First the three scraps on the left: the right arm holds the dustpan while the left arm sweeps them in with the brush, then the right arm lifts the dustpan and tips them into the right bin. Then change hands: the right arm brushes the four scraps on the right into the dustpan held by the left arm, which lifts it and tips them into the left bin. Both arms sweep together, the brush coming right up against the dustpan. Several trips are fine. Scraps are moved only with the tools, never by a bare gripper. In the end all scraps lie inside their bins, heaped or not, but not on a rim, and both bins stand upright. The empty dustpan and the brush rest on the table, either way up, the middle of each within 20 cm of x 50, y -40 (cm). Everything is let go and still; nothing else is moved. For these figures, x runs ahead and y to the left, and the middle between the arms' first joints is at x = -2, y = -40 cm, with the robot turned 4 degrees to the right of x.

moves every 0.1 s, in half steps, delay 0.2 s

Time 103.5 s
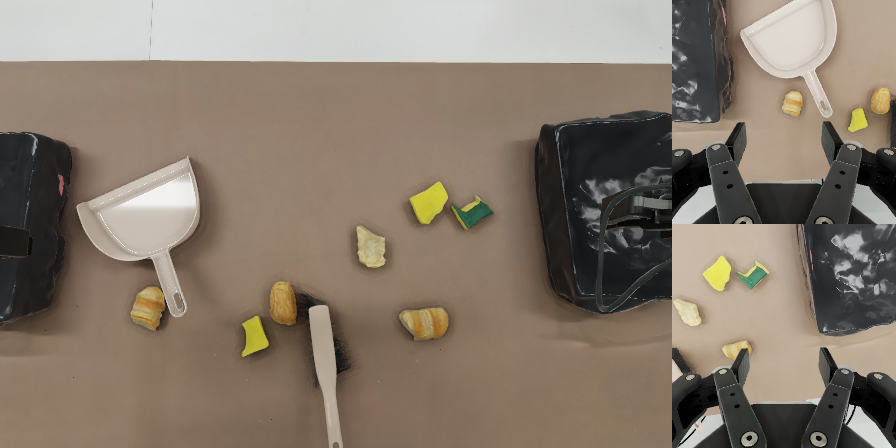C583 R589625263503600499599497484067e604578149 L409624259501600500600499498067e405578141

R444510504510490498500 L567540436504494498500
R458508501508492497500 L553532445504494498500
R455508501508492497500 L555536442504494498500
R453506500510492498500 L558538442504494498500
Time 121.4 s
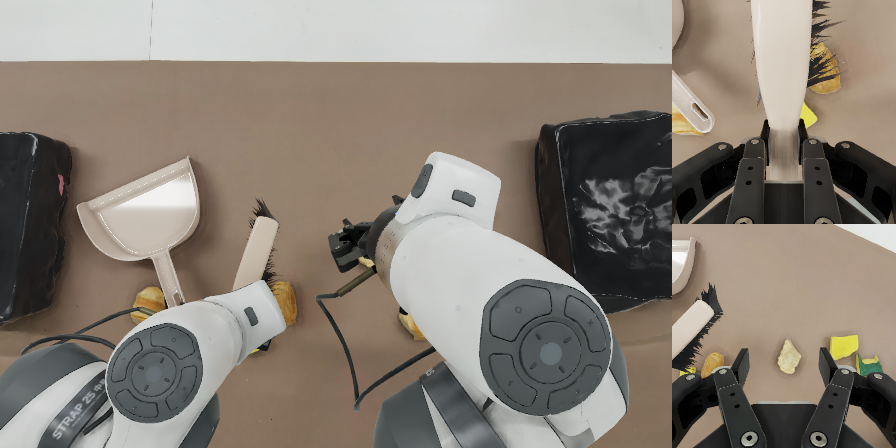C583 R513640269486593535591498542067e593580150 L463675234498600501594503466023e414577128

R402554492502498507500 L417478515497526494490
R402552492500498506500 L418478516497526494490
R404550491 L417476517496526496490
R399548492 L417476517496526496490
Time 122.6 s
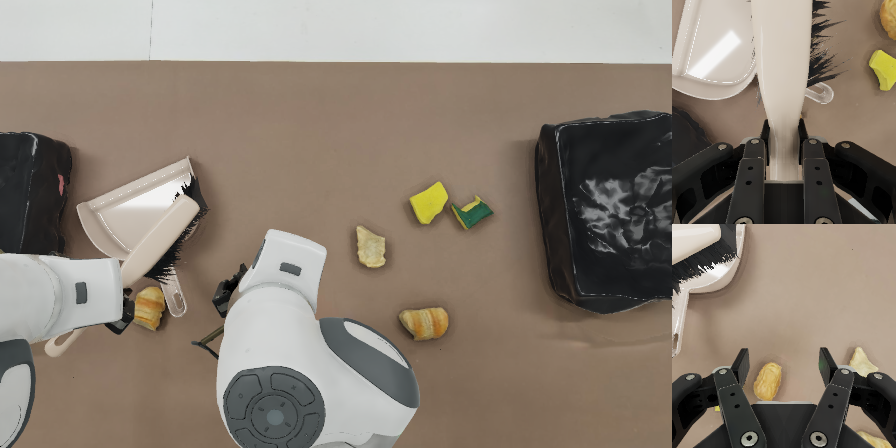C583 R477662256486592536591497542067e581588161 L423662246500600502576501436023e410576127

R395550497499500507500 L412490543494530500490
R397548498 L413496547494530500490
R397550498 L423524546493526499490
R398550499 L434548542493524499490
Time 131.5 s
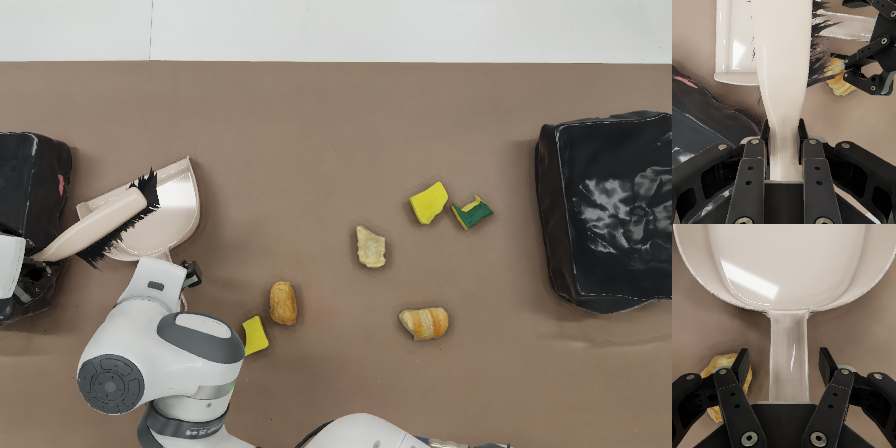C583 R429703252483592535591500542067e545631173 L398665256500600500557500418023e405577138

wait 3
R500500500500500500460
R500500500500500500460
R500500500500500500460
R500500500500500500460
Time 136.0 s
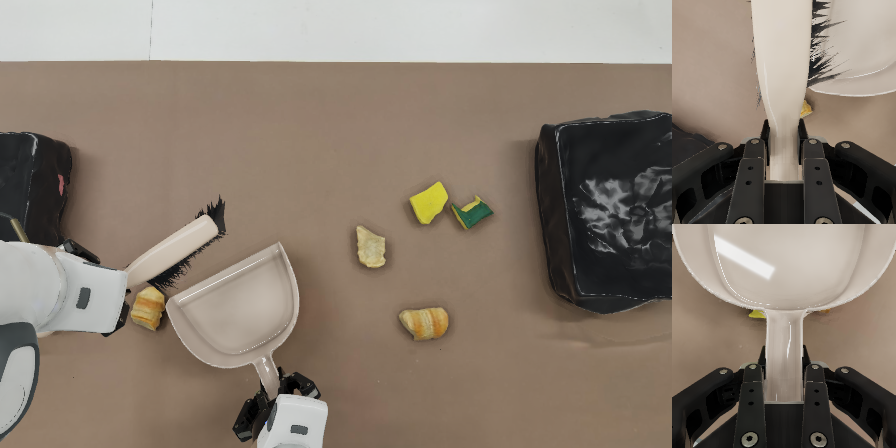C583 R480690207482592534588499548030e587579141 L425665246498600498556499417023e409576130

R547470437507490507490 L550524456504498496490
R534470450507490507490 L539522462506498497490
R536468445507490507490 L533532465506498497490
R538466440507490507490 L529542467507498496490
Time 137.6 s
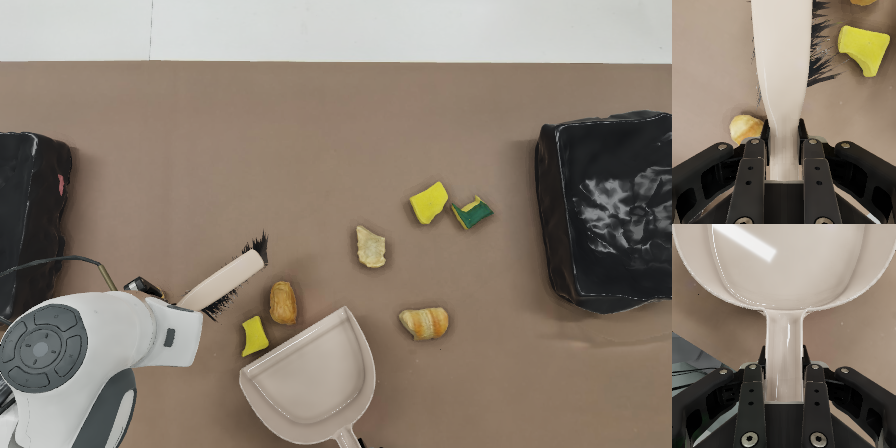C583 R512691178480591535585498552030e615578107 L438685235498600499556500417023e411576127

R484476476504490507490 L509534503
R483474478503490508490 L507532501
R483474478504490510490 L507532501
R481472479504490510490 L507530501
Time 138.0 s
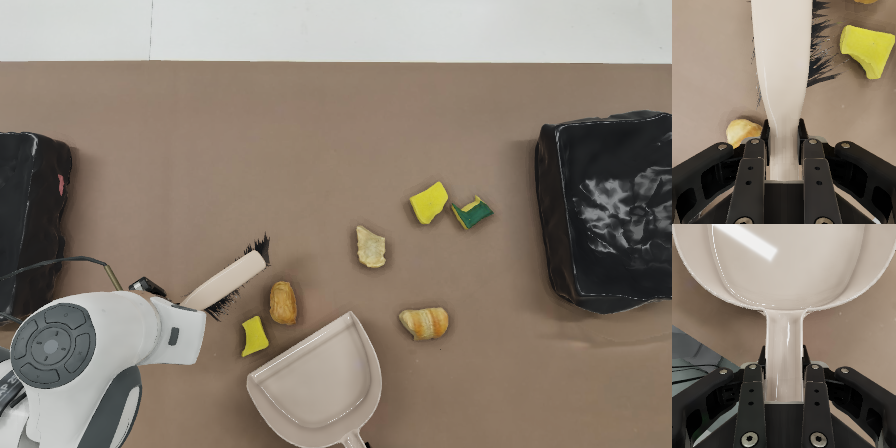C583 R515693176480591535585498553030e618578105 L439688235498600499556500417023e411576128

R477470484506490508490 L506526500
R474466486506492508490 L506520500
R471466489504492507490 L506518500
R469466489504492507490 L506516500
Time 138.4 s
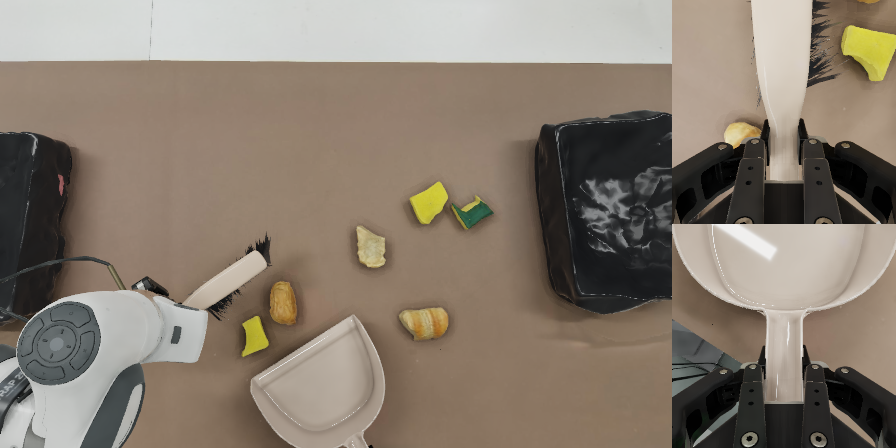C583 R517695174480591535584498553030e619579104 L439690235499600498556499417023e411576129

R469466489504492507490 L506516500
R469466489504492507490 L506514500
R473468491504492507490 L503510500
R479476493503494506490 L503504500
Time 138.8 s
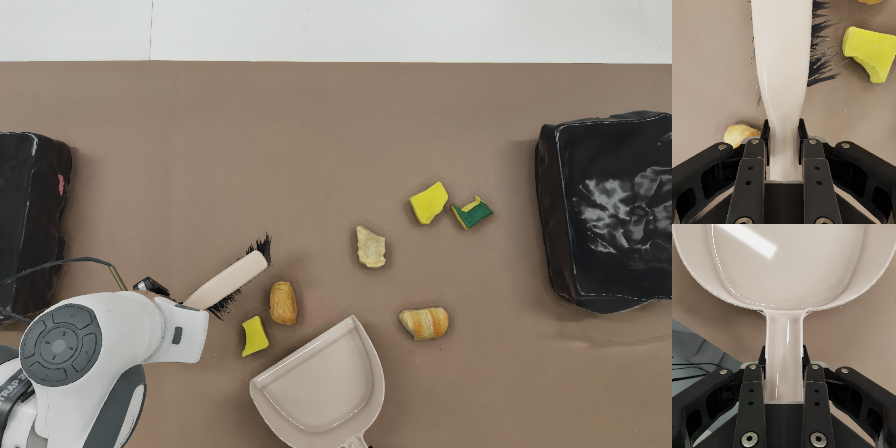C583 R516694174478591536584499554030e620579104 L439692235499600499556500417023e411576129

R487486499
R494496503
hold
R500504503
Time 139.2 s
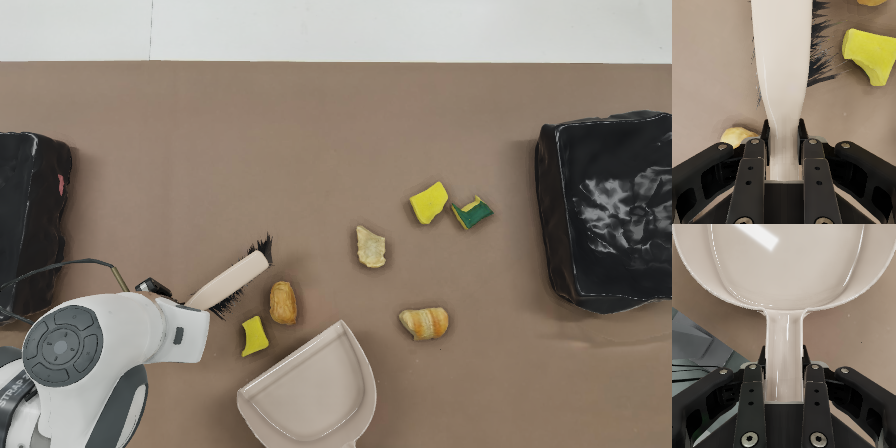C583 R513690173475590537582500557030e622580103 L440693234500600500557500418023e411576130

R499504501
R499504499
R499504499
R499504499
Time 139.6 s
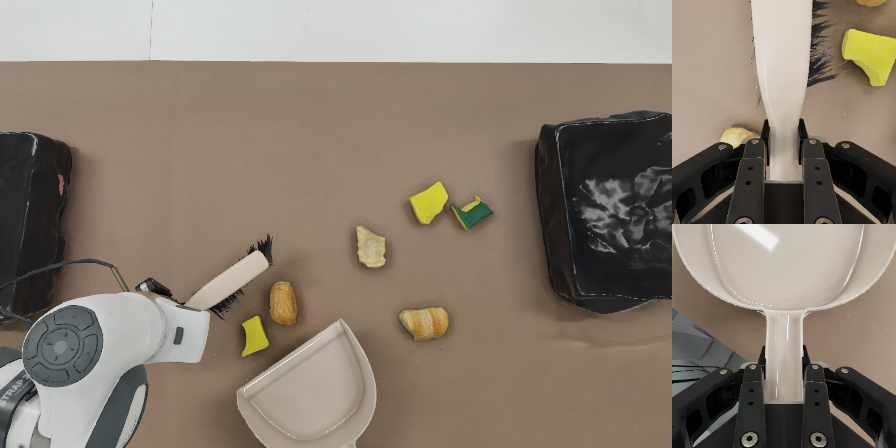C583 R513690173475590537582500557030e622580103 L440693234500600500557500418023e411576130

R499504499
R499504499
R499504499
R499504499
R499504499
R499504499
R499504499
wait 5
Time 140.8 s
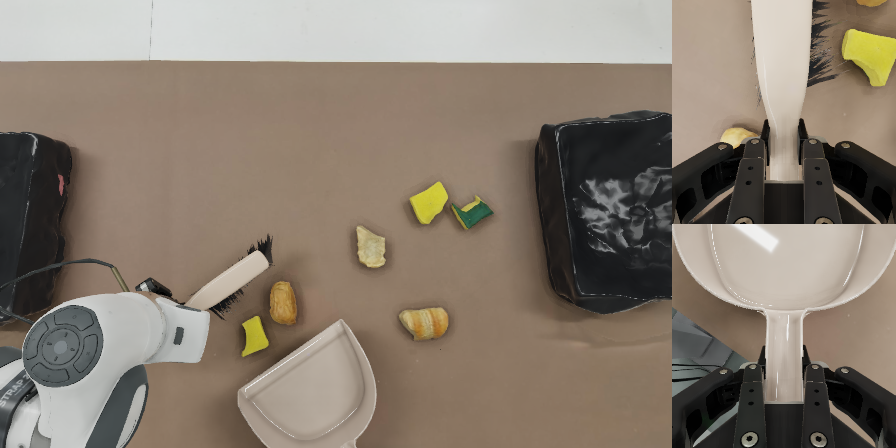C583 R513690173475590536582500557030e621579104 L440693235500600500556500417023e411576130

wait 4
R493526510496500496490 L503526494
R488550519490500493490 L505552489
R485566524487500490490 L508570486
R481572532486500489490 L507580484
R484562531490500490490 L507572487
R486548529494500492490 L503558491
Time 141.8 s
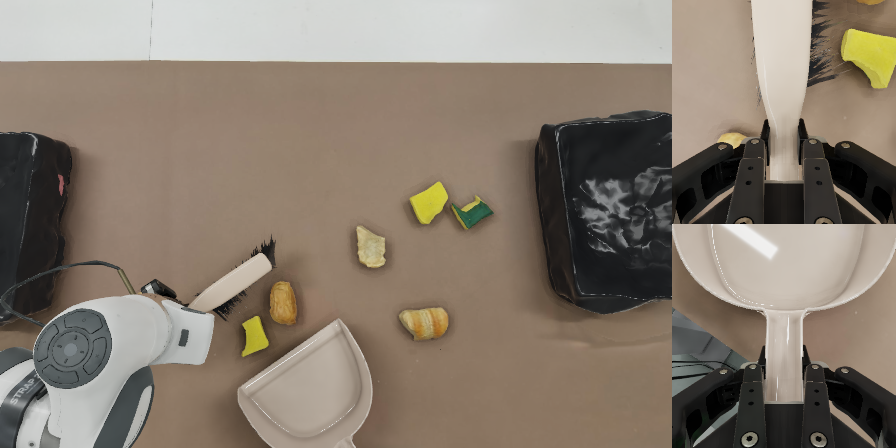C583 R512694173476591533582501557030e617578107 L440695234500600500556500417023e411577130

R486528529 L518538473
R487512531 L533524451
R488506533 L547516431
R488506536 L552510417503496503490
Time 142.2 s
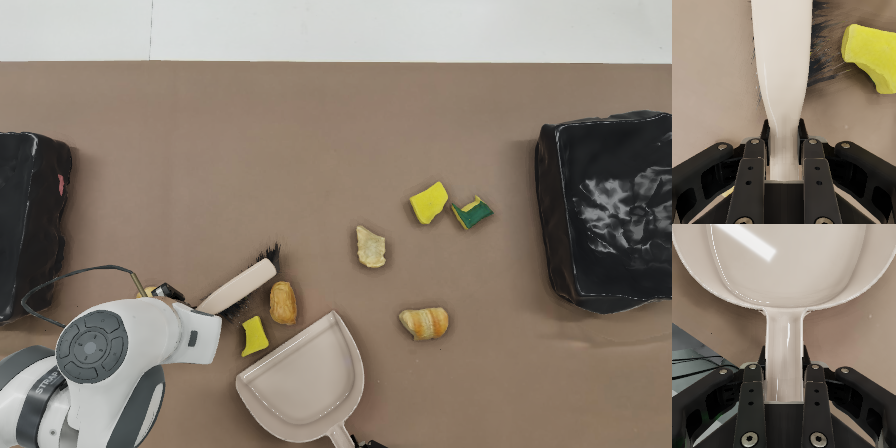C583 R509702176479594527583502556030e607576116 L442704231501600499555498416023e411577134

R488504538 L549500411506494503490
R487504537 L543492409506494503490
R487504537 L536484410506496503490
R487504534 L532480414507496504490
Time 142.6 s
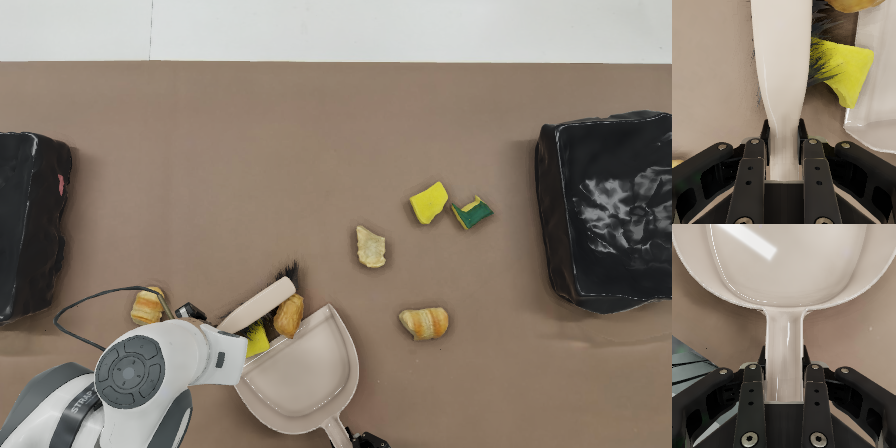C583 R507702180480594527583502556030e603575119 L451706222501600497555497417023e413577130

R488504533 L525482422504496504490
R488502533 L522486425504496504490
R494502527 L509492442503496503490
R496502521 L499496458503496503490
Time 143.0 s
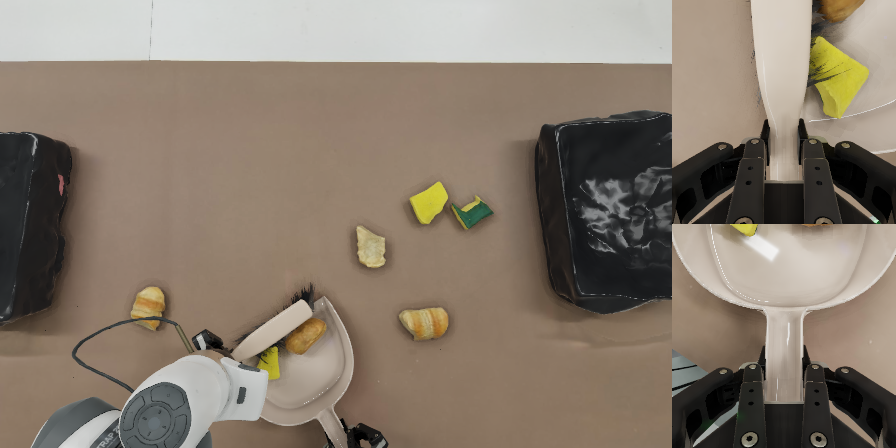C583 R505703183480594527583502556030e601575122 L459704212502600498555498416023e413577122

R504498510508498500490 L476480493503494503490
R511492503511498503490 L461462521502494504490
R513492501511498503490 L462462522502494504490
R521490498514500505490 L456450538
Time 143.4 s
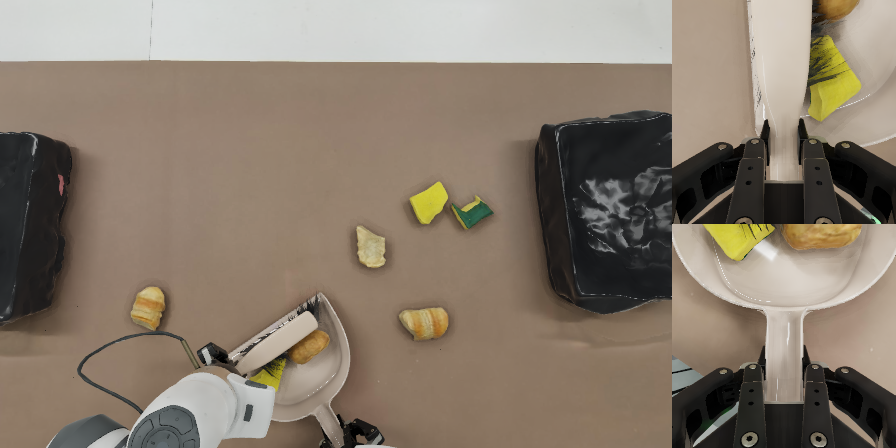C583 R503703184479594527583502556030e599575123 L460703209502600499555498417023e413577118

R525484497517502505490 L450444546
R528482499516504504490 L456454538503502506490
R520470522514494503490 L434460528502492507490
R509460545513486501490 L415468513502482507490
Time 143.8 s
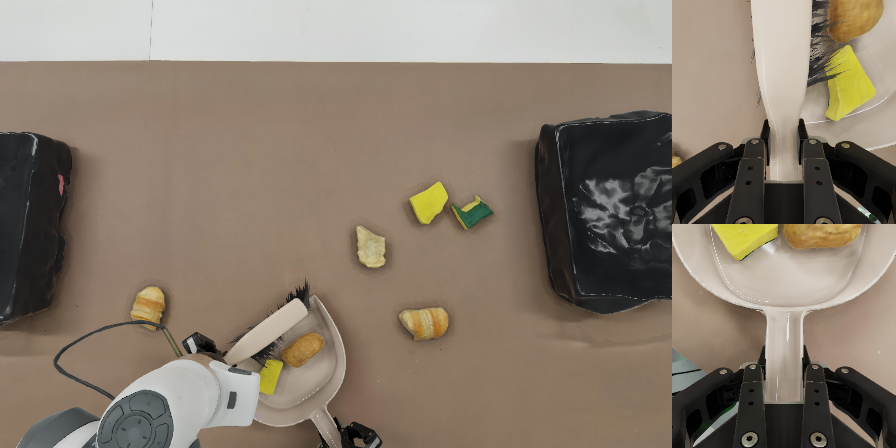C583 R502703183476593529582503558030e599575123 L457698213503600499557497418023e412577117

R500456561513480501490 L403472506500478508490
R490460568510474501490 L391472504503472508490
R477468567507470501490 L385476498503470508490
R470478560503470500490 L387482494502470510490
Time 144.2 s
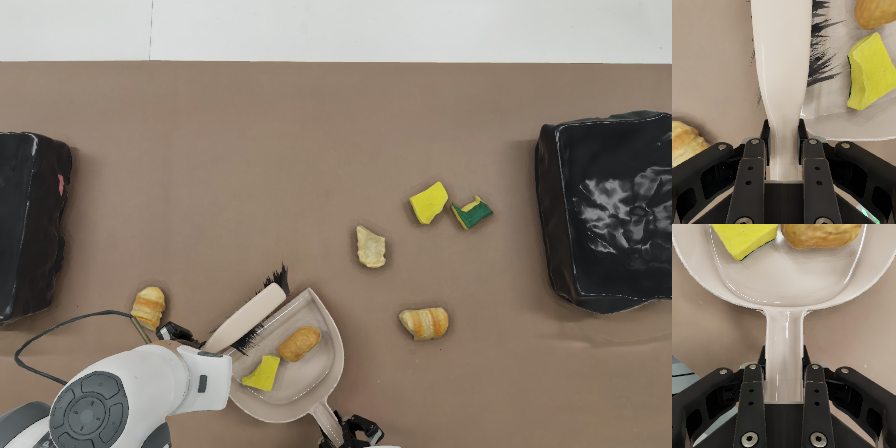C583 R502699188473591531578502563030e601575123 L447693219504600498564496423023e411577116

R463488562501470499490 L384484491502468510490
R459494563500468500490 L384486491502466510490
R458496562500470500490 L388486490502466510490
R458496565500468500490 L388486490500466511490
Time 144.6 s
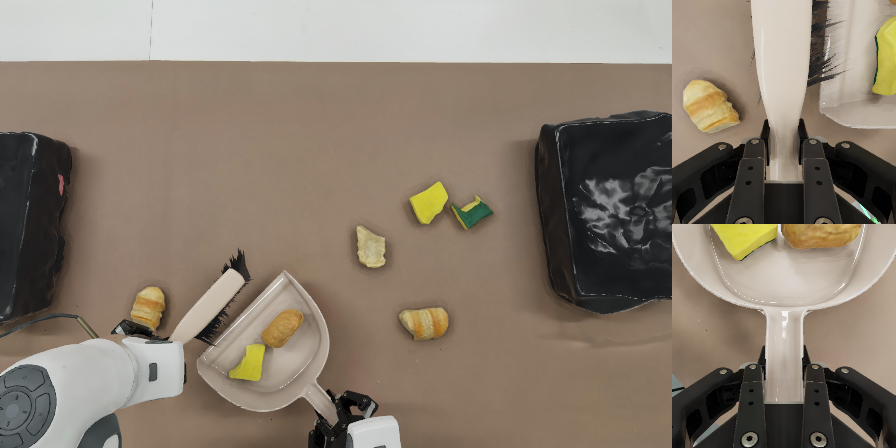C583 R500695197469590530569500572030e601575127 L435691221505600499573496432023e411577113

R456494566500468500490 L387486488500464511490
R458492565501468499490 L392486488500466511490
R458492565501468499490 L389488488502466510490
R460492562500470497490 L394490487500466508490
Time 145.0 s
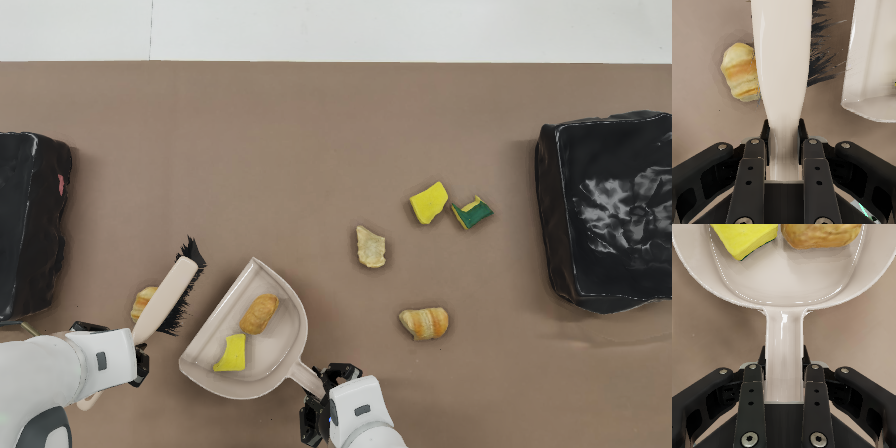C583 R494693208463590524555501584030e595576135 L419689222504600499584496446023e411578112

R463492556499472499490 L402490487499468510490
R471492542497478497490 L420492485499476510490
R475494537497482497490 L437502484499480510490
R480494533497484497490 L449510487499484510490
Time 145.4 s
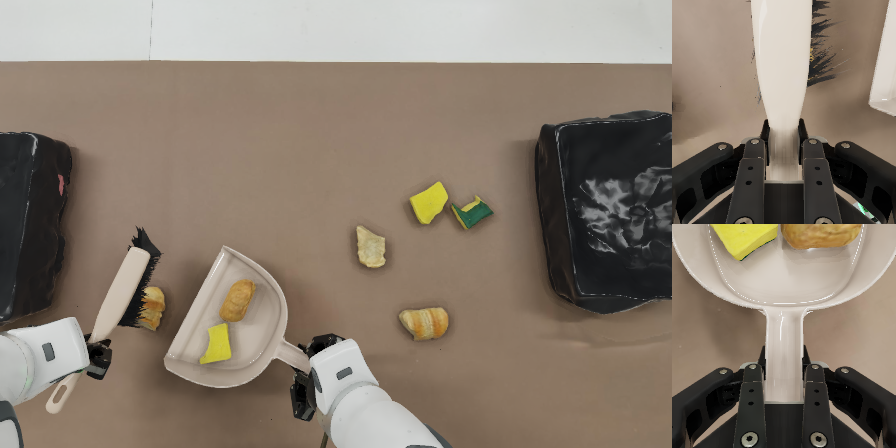C583 R488692217460589519542500591030e590578140 L405688223504600500592496460023e411578112

R484494531499484499490 L454516487499486510490
R488494530499486499490 L457520487497488509490
R492494526499488499490 L460522490499488507490
R495496523497490497490 L462522494500490508490
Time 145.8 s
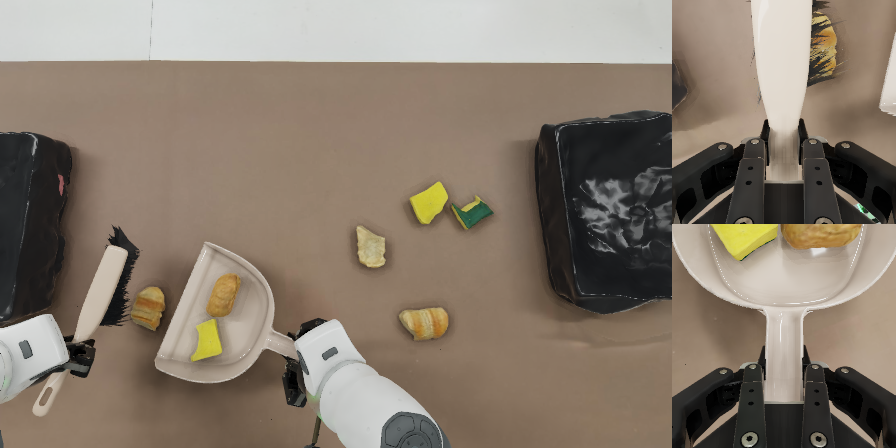C583 R485691221458589516535499594030e587579143 L400688223504600500594497466023e411578112

R496496521497490497490 L465524497500490508490
R498496520496492499490 L467526496499490510490
R498494520496492499490 L467526496497492509490
R499496516496494499490 L472524498497494509490
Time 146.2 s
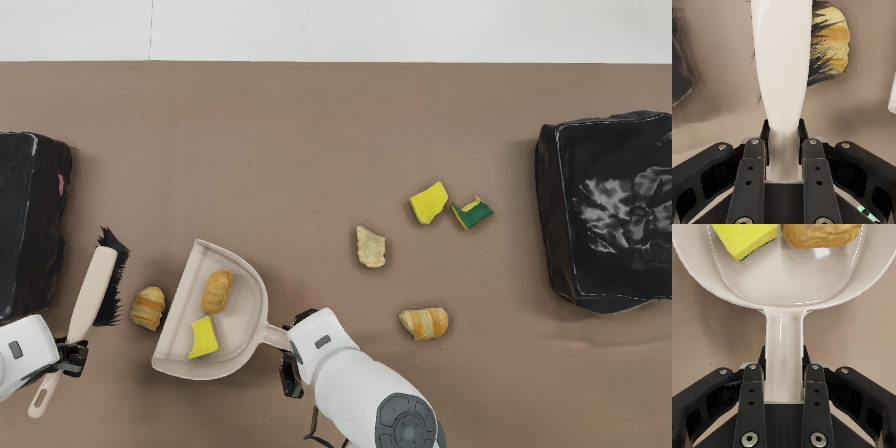C583 R483691224458590514530499595030e585580145 L397689223504600501595497470023e412578112

R502496510 L474520498497494509490
R503498506 L479518499499496507490
R504498504 L480516498499496507490
R506498503 L483516498499498507490
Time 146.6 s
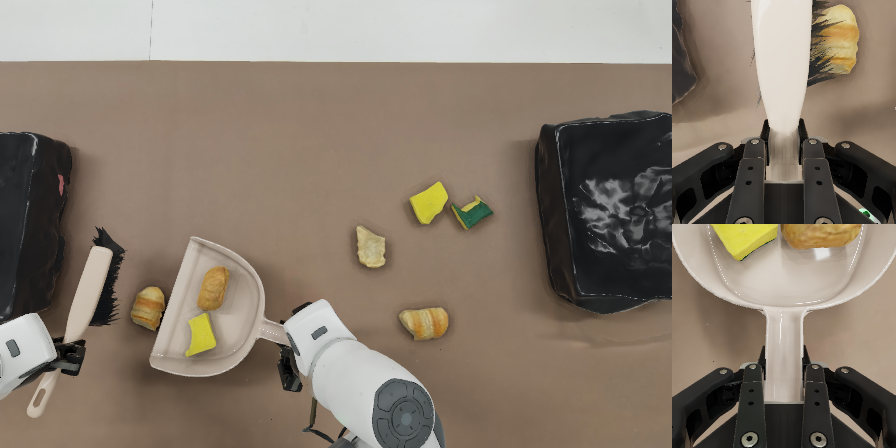C583 R482691226457590513528499596030e584581146 L395690222503600500596497472023e411577113

R506498503 L483516498497498509490
R506498503 L489514497497498506490
L493510499
L500504500
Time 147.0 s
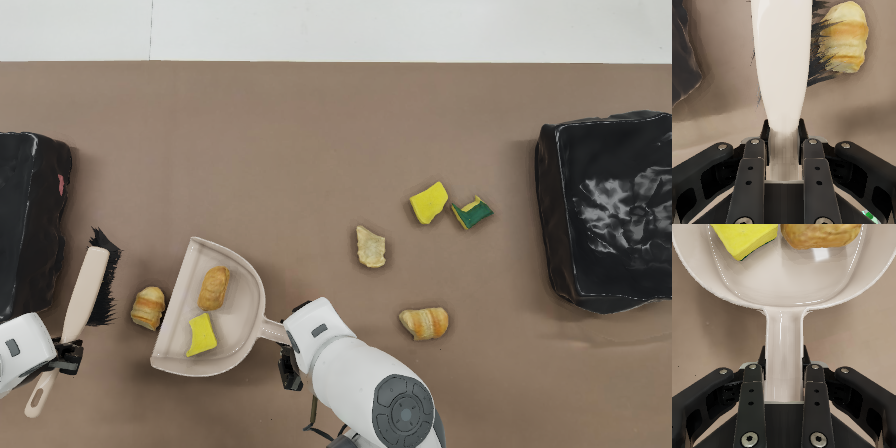C583 R483691227458590512527500596030e584581147 L393691222501600500596499473023e411577114

R498500496
R498500496 L504498501
R497500497 L503496500
hold
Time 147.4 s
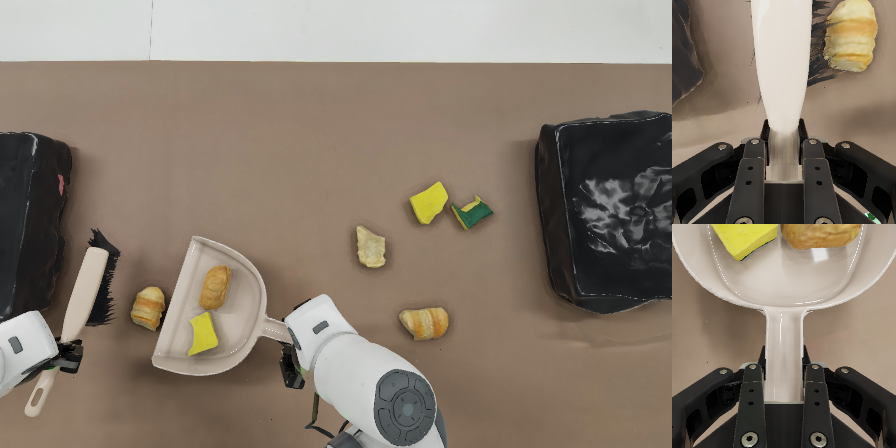C583 R483691227458590511527501596030e584581147 L393693222500600499596500473023e411577115

hold
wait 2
R492524503498500493490 L507524498
R480550506498500484490 L513550495
R475566509497500480490 L517566494
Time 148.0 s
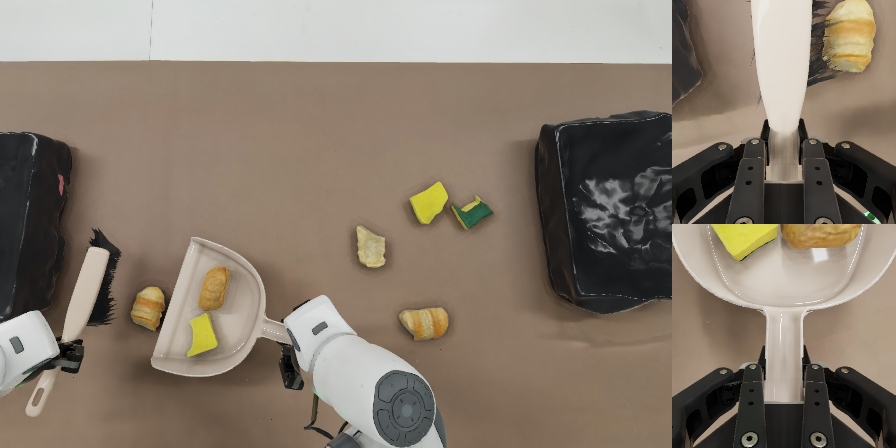C583 R483691227458590511527501596030e584581147 L393693222500600499596499473023e410577115

R469572512498502479490 L518576493
R472560512498502484490 L515564495
R476546510501502487490 L513550498
R478526512503502491490 L537530494
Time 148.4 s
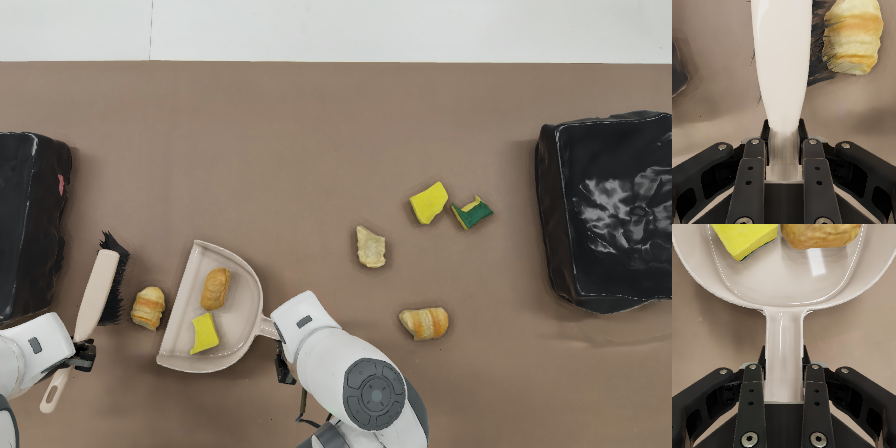C583 R481697227463593508526501597030e580584150 L394699222500600500596500473023e410577117

R476510510504502493490 L562518484
R473502510503502494490 L584508478
R471500511503502494490 L597504474
R471502511503502494490 L596492470
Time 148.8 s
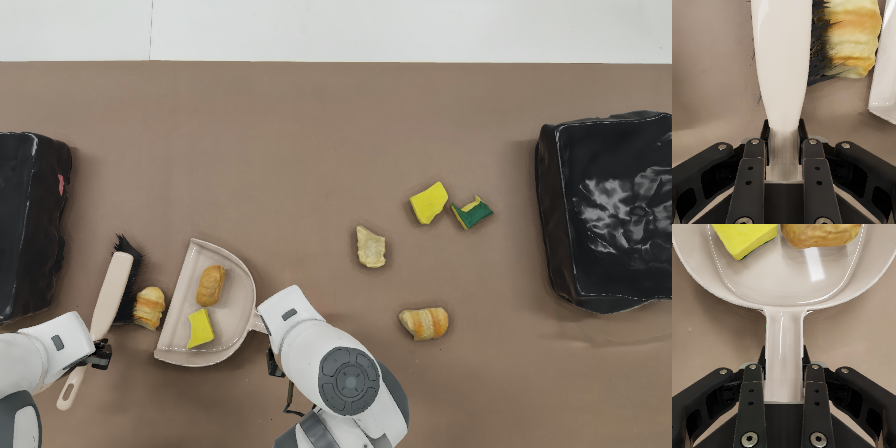C583 R477703228466594507526502597030e575587154 L399705221500600499596500473023e409576121

R469504512503502494490 L593482467
R472504512504502493490 L581478464
R473504510504502493490 L574480463
R479504508504504496490 L552484464
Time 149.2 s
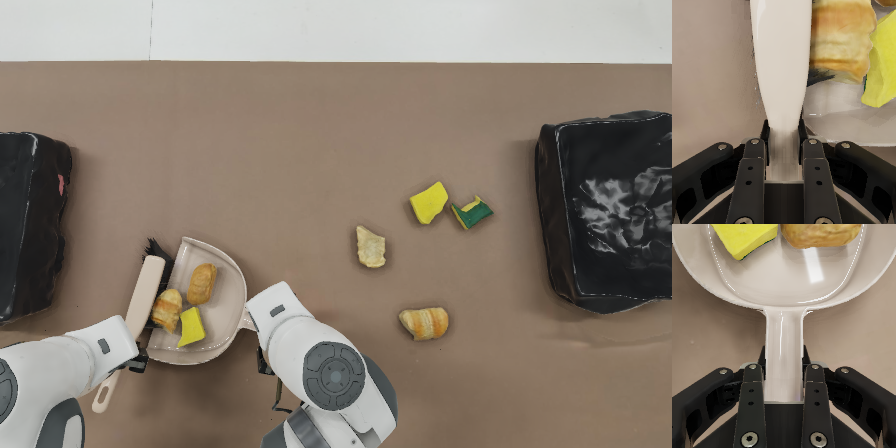C583 R473703229466594507526502597030e573589156 L413706219499600499596501472023e410577119

R485506505504504496490 L533490468
R497502503506504500490 L494474478
R507496501506504503490 L464458488
R516490501507504507490 L442440494
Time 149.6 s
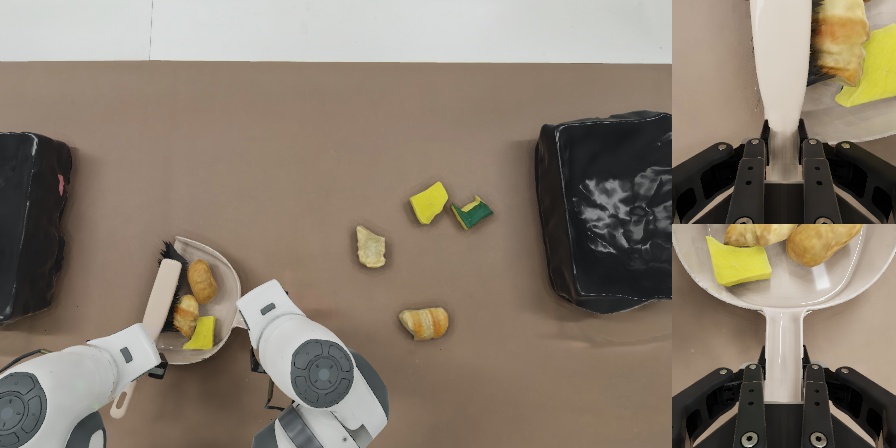C583 R470702230466594507525502597030e571590156 L420704217498600500596502472023e411577115

R521486498509504511490 L428428503
R542472499507518513490 L445424503
R562458501507530510490 L466428498
R578444503506540508490 L484432493
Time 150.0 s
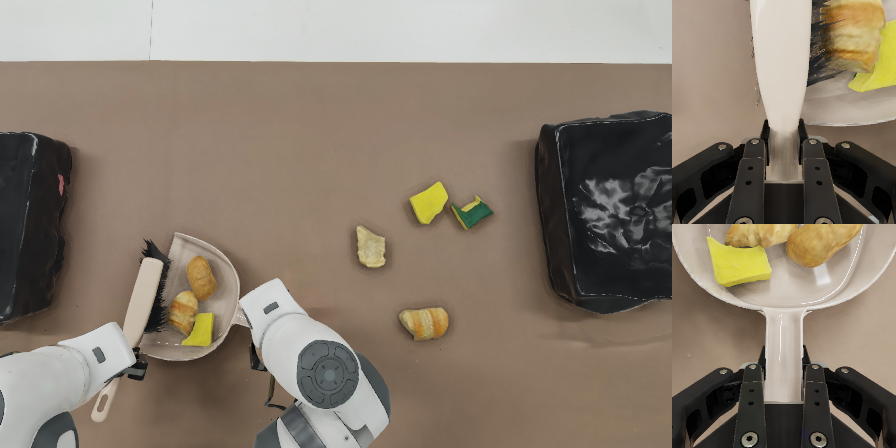C583 R470702231463593509527501596030e572589156 L413698218500600500597500474023e411577112

R585434504506546508490 L493434490
R591432504507548507490 L493434490
R591436504507548504490 L493434490
R588438501509548503490 L490434490
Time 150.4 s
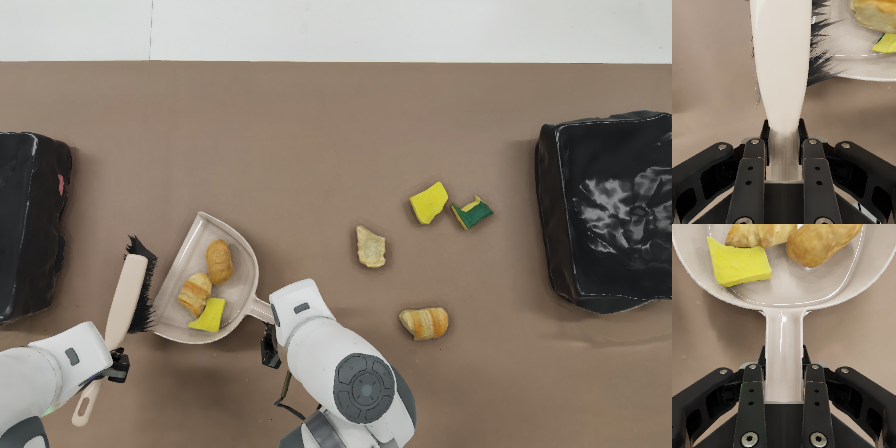C583 R478696234461591517544502590030e577585153 L411690219501600500597499475023e411578108

R583440500509548503490 L491434489
R576444498509546505490 L491450489
R568450496509540505490 L491464489
R558456492509534505490 L491478489
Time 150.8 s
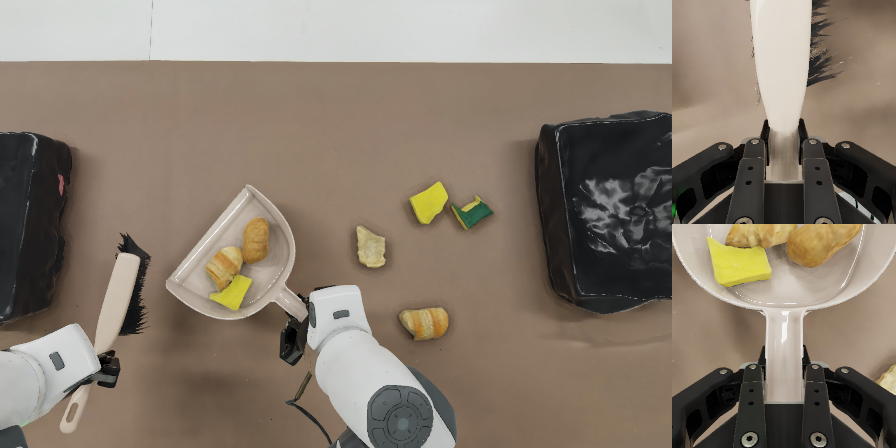C583 R488689237465590527562501578030e584581147 L411684219501600500597499475023e411579105

R541468489506522506490 L493484487
R534472488506518506490 L493486487
R529476489507516504490 L494486489
R529478489506516503490 L494486492
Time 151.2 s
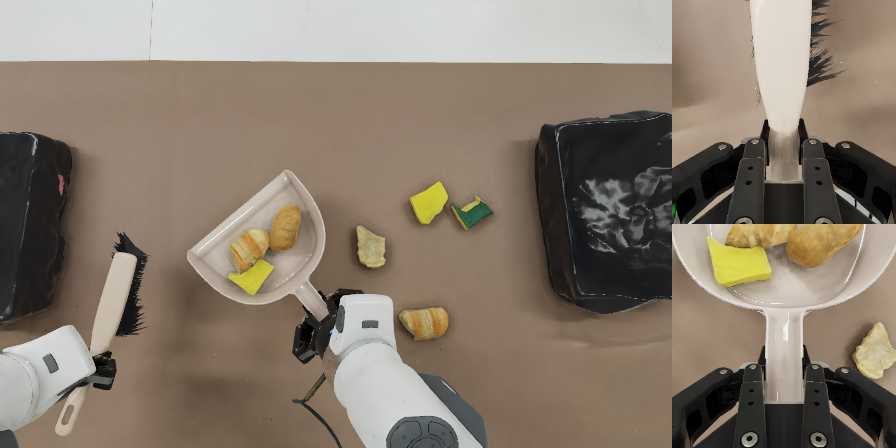C583 R496683239470589535576501565030e590579143 L410681219501600500597499475023e411579104

R529478489506514503490 L496490493
R529476489506512503490 L498494496
R531476491506512503490
R532476492506512503490 L503502500
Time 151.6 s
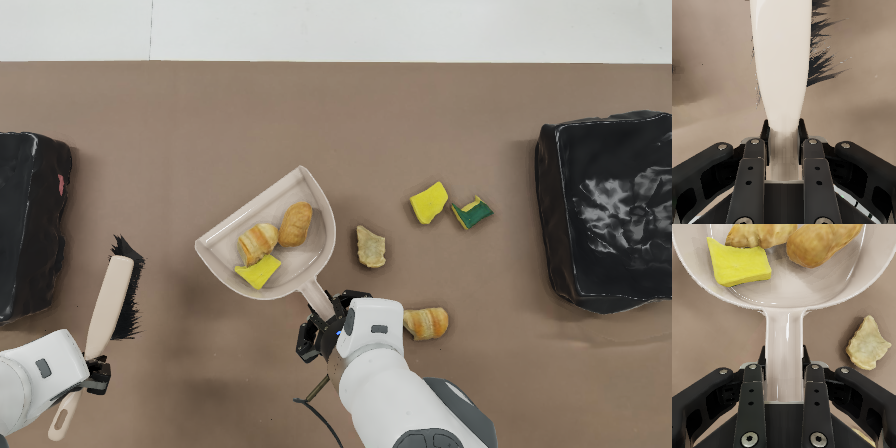C583 R498681240472588538581501559030e592578142 L409679218500600499596499473023e412580102

R531480491504512501490 L504504501
R527484490506508500490 L503504500
R524488487504504498490 L503504500
R519490485 L503504500
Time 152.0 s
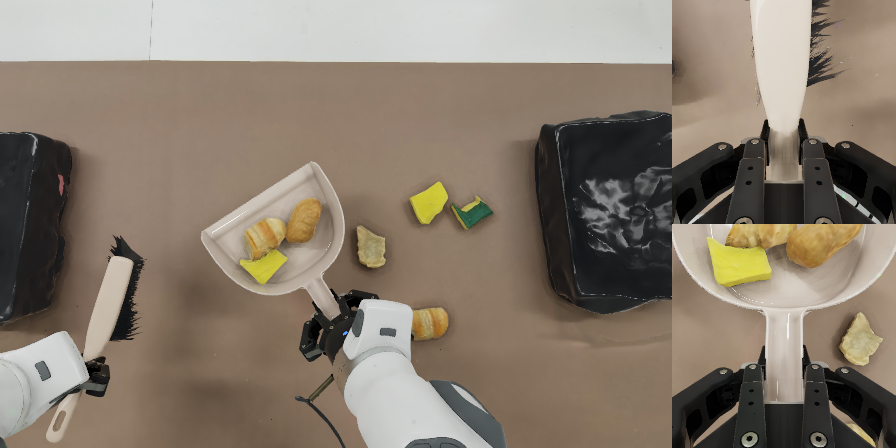C583 R500679240472588540584501555030e594578141 L409679217500600500596500473023e412580102

R518490487 L503504500
R518490487 L503504500
R517490488 L503504500
R513492490 L503504500
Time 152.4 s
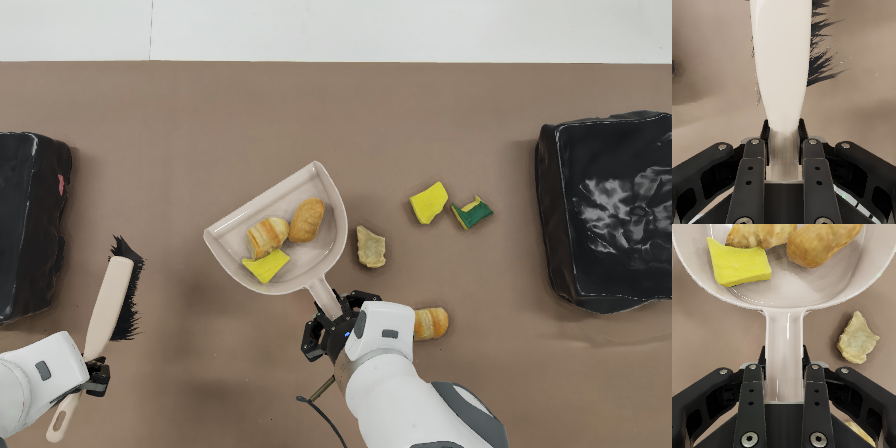C583 R501679240473587541584501554030e595577141 L409679217500600500596500473023e412580102

R507494493 L503504500
R500498494 L503504500
R496502499 L503504503
R492504500 L503502503
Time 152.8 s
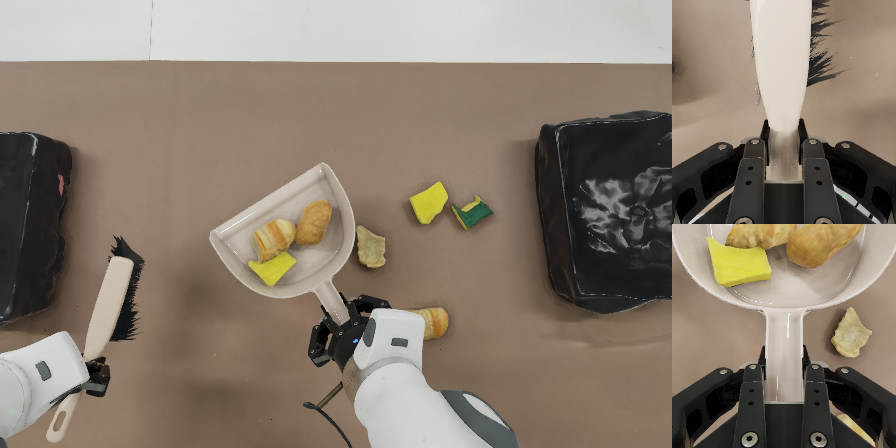C583 R504678239474587542584500554030e597577139 L409679217500600499596500473023e412580102

R493504502 L503502503
R494504503 L503502503
R496504504
R496502504
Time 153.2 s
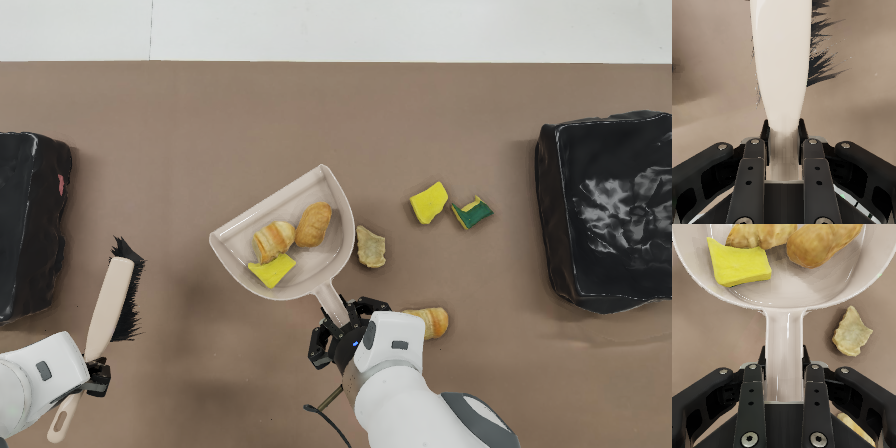C583 R503678238473587542584500554030e597577138 L409679217500600499596500473023e412580102

R496502504
R496502504
R496502504
R496502504
R496502504
R496502504
R496500504
R496500504
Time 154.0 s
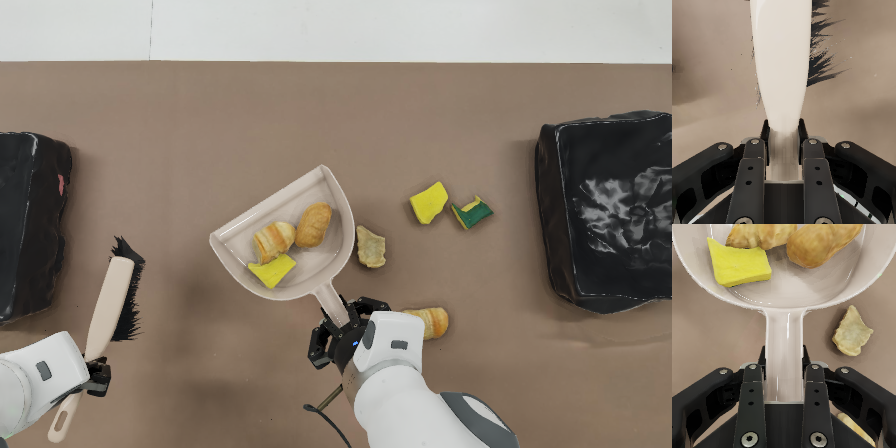C583 R503678238474587541584500554030e597577139 L410679217500600500596500473023e412580102

R497498503
hold
hold
hold
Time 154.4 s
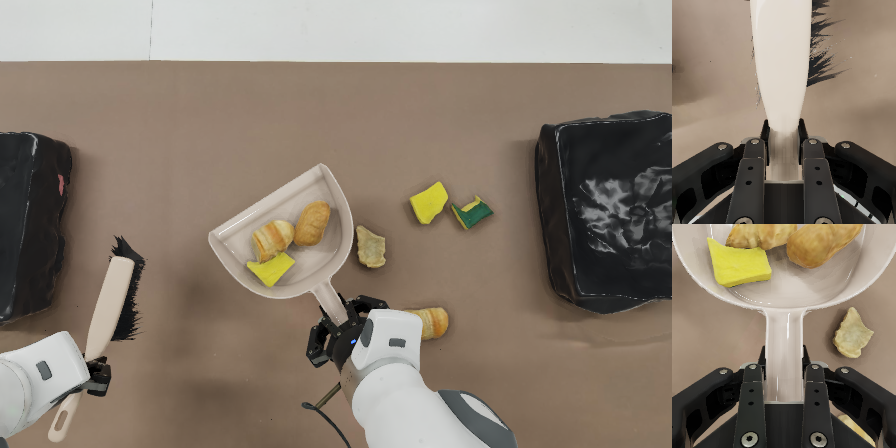C583 R503678239474587542584500554030e597577139 L410679217500600500596500473023e412580102

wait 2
R524498507499518501490 L524502498500496500490
R547494515497534500490 L545504496500492500490
R568490521499546499490 L566508494501488501490
R583482526499550499490 L575510491501486501490
R587476525499552499490 L579510490501486501490
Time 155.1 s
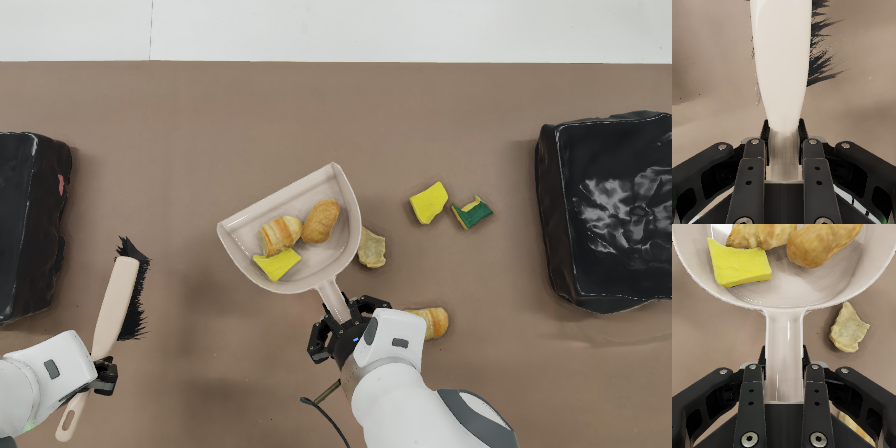C583 R505679240478587543589501545030e597577139 L413680217501600499597499475023e413580102

R588474521499552499490 L575510488500486500490
R587472516499552499490 L575510488500486500490
R585474515497552500490 L573512490500486500490
R584474517497552500490 L575512491500486500490
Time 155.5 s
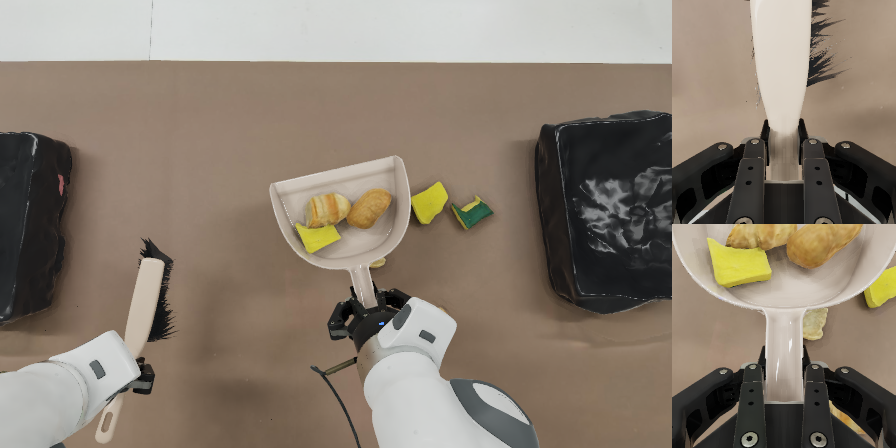C583 R517678245491588546598500519030e599576138 L425681216500600500598500481023e414580101

R584476517499552499490 L575512491500486500490
R584476517499552499490 L576510493500486500490
R582478515499552499490 L578508494500486500490
R581478517500550500490 L579506495499486499490
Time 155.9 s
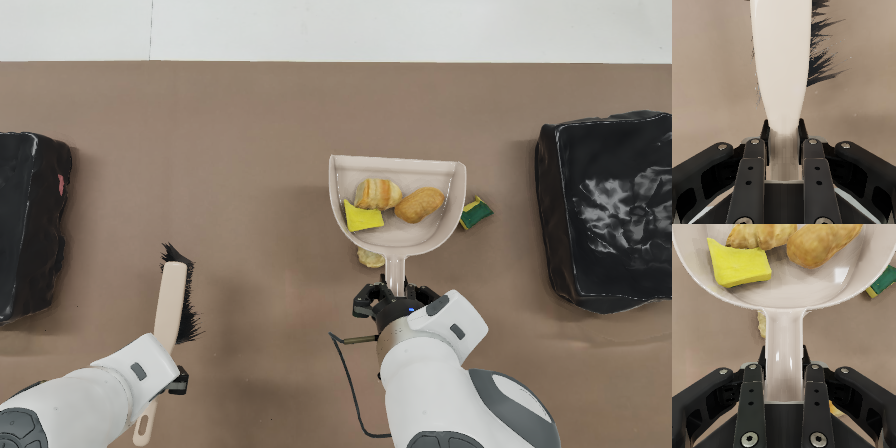C583 R527676248502589545600500494030e600576137 L434683215500600500599500487023e415580102

R581478517500550500490 L581504497499486499490
R581478517499552501490 L582504498497484500490
R580480515497552500490 L583504497497484500490
R578482517497552500490 L585504498499486499490
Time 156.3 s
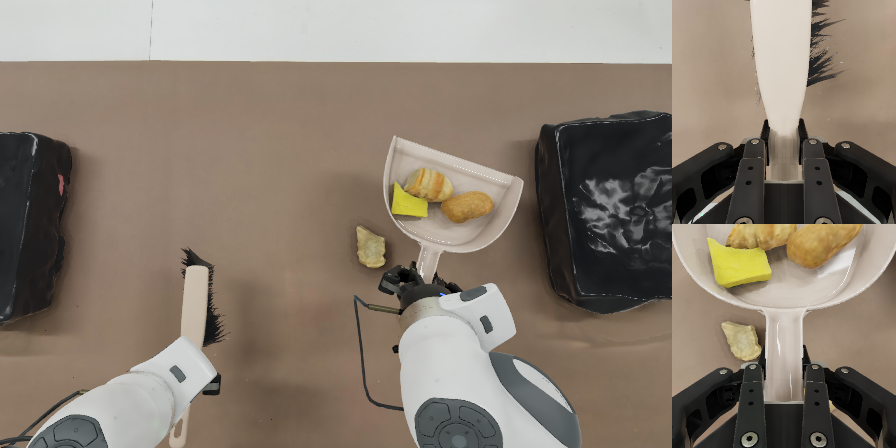C583 R539674252514590541594500467030e601576138 L445685213500600501600500494023e416580103

R575486517496552502490 L585504498499486499490
R571490518494552503490 L583504497499486499490
R570494520496552504490 L585504495499486499490
R567498520494552506490 L585504495497486497490
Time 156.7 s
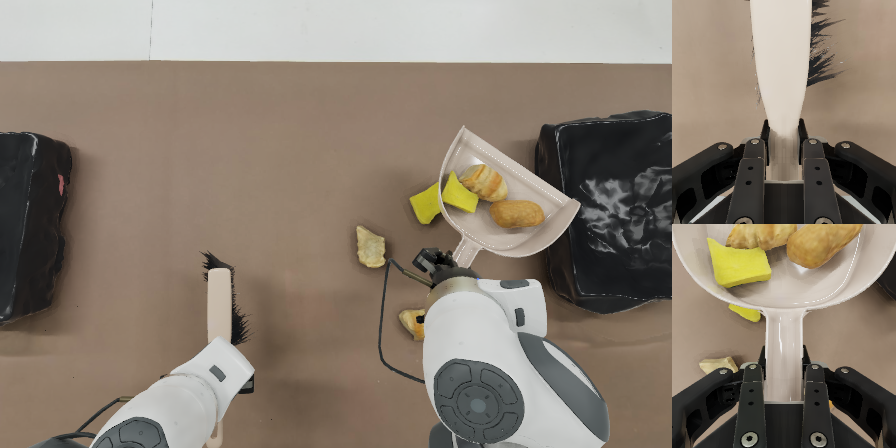C583 R553670255526590535579500439030e601576138 L458687212499600501600501502023e417579106

R564500520493552507490 L585504495497486497490
R564500520492552509490 L583506497497486497490
R564498520492554509490 L583506497496486499490
R564498520493554507490 L582506498497486500490
